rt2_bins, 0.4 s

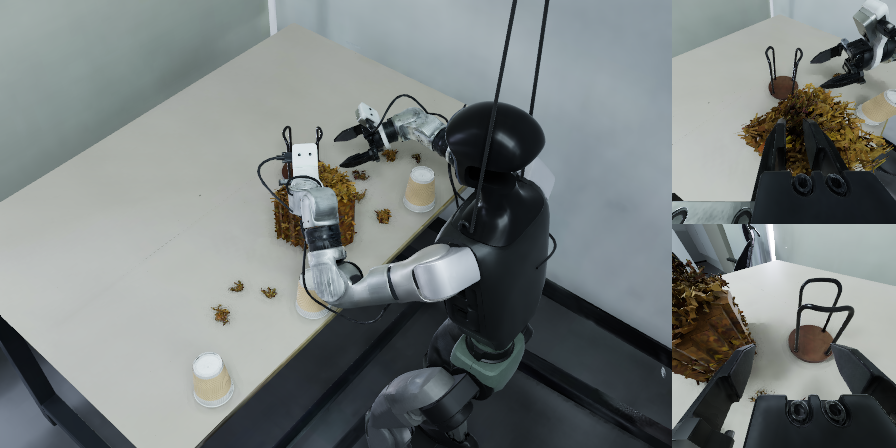R 436 -132 99, 62 70 -37, 74 -67 -3, 82. L 385 35 164, 56 -63 -55, -74 -67 2, 17. Camera -321 786 1145, 44 -52 -73, -76 -65 0

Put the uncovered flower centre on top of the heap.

0 128 128 128 128 128 128 0 127 127 123 128 128 127 169
